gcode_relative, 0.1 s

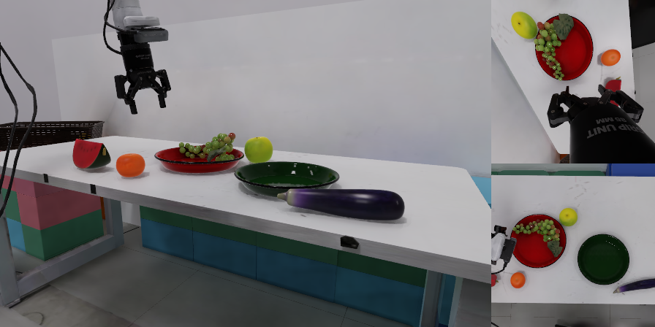R 410 242 152, 16 0 -99, -97 -18 -16, 83. Camera 99 -639 203, 57 79 -22, 81 -59 0

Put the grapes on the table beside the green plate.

G91 G1 X28.6 Y-11.7 Z-5.2 A-0.2 B-0.5 C-0.7 S83.8
